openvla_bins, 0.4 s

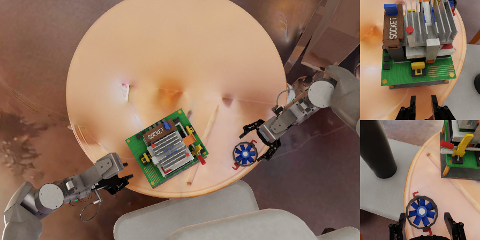R 195 71 1262, -58 56 59, -58 -80 18, 69. L -143 136 1228, 63 -14 76, 44 87 -20, 26. Camera 1304, 0 -23 -97

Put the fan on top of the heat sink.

133 129 132 128 128 122 254 128 128 128 128 128 128 94
